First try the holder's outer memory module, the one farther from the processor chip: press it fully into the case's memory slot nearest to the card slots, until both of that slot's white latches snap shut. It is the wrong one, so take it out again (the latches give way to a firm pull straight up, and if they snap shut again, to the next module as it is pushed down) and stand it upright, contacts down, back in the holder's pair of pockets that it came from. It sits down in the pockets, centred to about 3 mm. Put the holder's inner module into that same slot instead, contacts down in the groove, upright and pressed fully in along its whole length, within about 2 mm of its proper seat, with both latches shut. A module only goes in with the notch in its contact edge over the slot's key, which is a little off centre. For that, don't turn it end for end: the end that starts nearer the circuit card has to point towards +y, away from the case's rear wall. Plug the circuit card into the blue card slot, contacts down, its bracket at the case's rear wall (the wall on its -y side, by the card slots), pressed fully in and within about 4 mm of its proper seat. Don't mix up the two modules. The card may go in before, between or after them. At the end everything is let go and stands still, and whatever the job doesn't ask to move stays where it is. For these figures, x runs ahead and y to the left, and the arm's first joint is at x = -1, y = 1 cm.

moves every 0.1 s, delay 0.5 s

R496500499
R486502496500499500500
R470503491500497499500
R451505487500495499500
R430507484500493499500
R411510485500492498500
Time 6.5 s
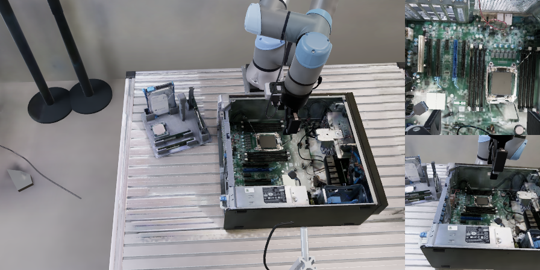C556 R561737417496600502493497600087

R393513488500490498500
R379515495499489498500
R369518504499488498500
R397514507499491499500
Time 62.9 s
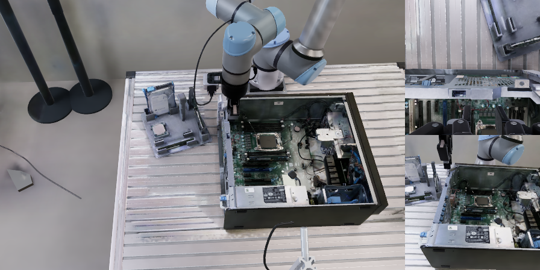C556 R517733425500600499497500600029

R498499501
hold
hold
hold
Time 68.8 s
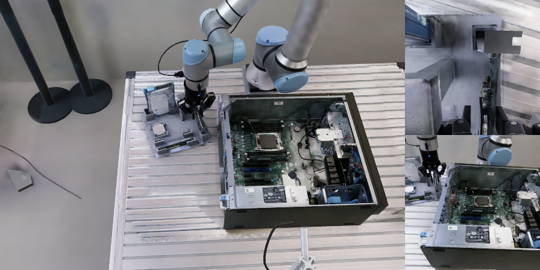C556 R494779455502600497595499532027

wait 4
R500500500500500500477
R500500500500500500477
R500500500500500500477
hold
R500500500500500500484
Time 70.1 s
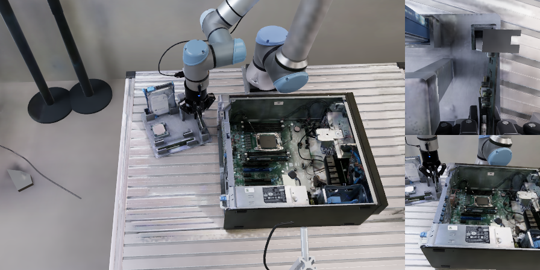C556 R495780455502600497595499532013

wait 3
R499498500
R499496499
R499493499
R499490499
R498486499
R498485499
R498482499
R498480499
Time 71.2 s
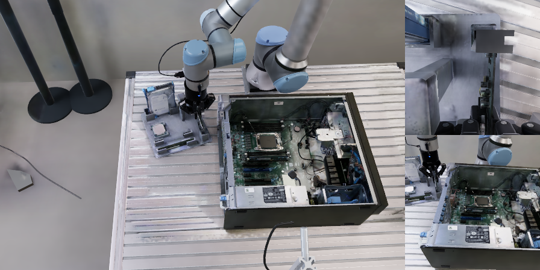C556 R495779455502600498595499532013

R498472499
R499465499
R499453499
R500443500
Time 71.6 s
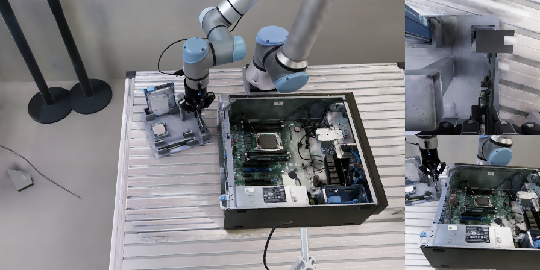C556 R495777455502600498595499532013

R500436500
R500431500
R500429501
R501428501
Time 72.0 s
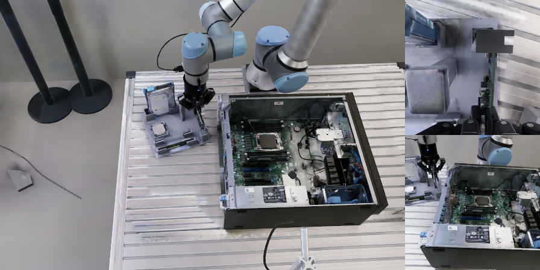C556 R494770455502600498595499532013

R501427501
R501427501
R501444500
R500461500
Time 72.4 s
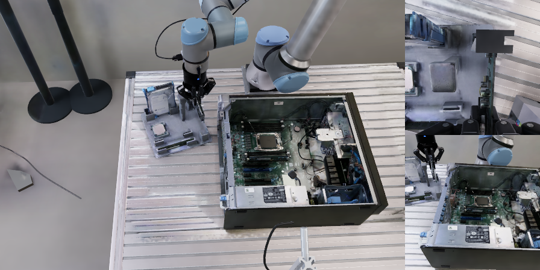C556 R494755455502600498595499532013

R500477500
R500488500
R500493500
R500496500
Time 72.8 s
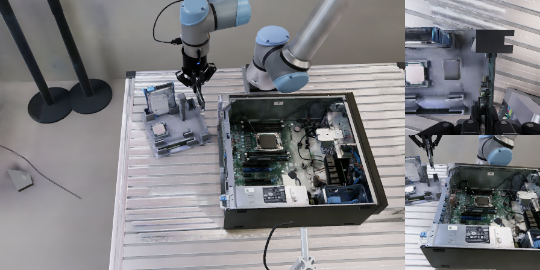C556 R494738455502600498595499532013

R500498500
hold
hold
hold
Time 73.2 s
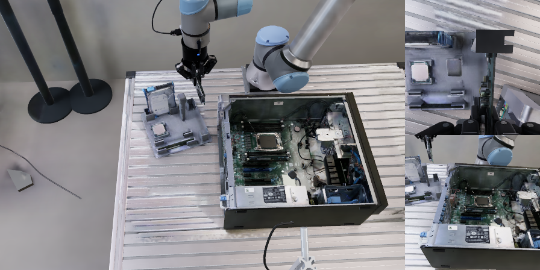C556 R495733455502600498595499532013

hold
R502501495500497499490
R508500481499489499490
R519500460498477498490
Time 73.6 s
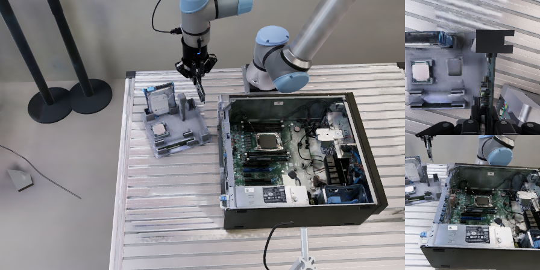C556 R495732455502600497595499532013

R533499437497463497490
R551499416496450496490
R570500401495440495490
R589501394495433494490
R574501417496447495490
R585502421496445495490
R592503428496446495490
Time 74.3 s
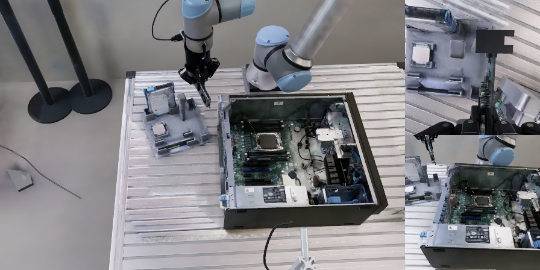C556 R500732444504600496586498551013

R598504432496446495490
R595504442496450495490
R578504457497461496490
R554503472498474497490
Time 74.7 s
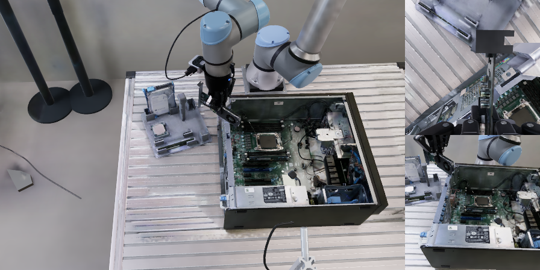C556 R518732421510599496551498586013

R532502484499485498490
R517501492500492498490
R508501496500496499490
R504500499
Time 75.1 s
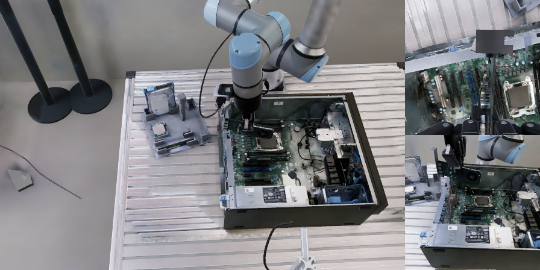C556 R541733406515599498510500599013

hold
hold
hold
hold
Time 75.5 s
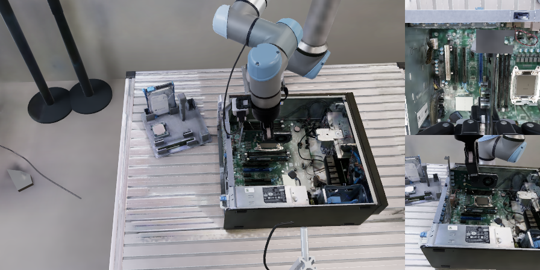C556 R548733402517599500498501600013

hold
R498509498
R497529496
R495557493
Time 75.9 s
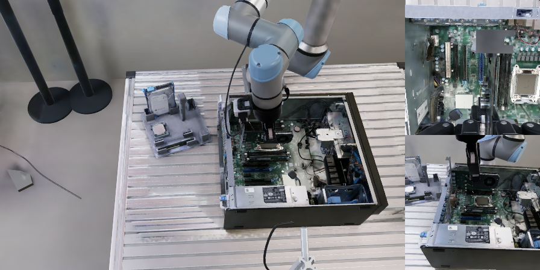C556 R549733402518598500497501600013

R496584495
R498600498
R500601503
R502584506
R502558506
R502535505
R501519503
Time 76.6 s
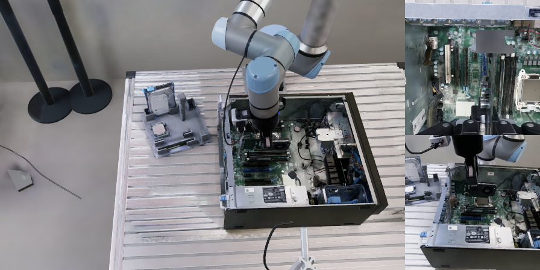C556 R548747400518598500497501600013

R501510502
R500505502
R500502501
hold
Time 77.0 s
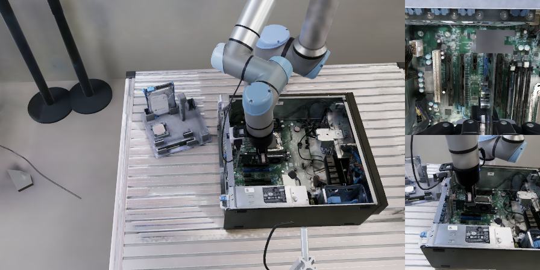C556 R548766401518598500497501600013

hold
hold
hold
R497502501
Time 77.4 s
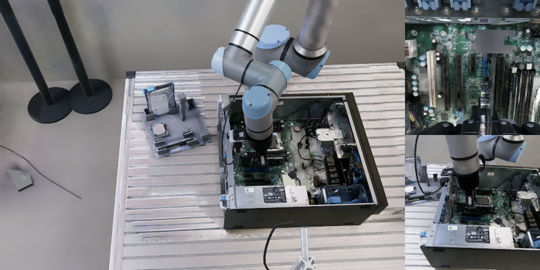C556 R548769402518598500497501600013

R494504501
R494505501
R492506501
R491507501
R492506500
R492506500
R492506500
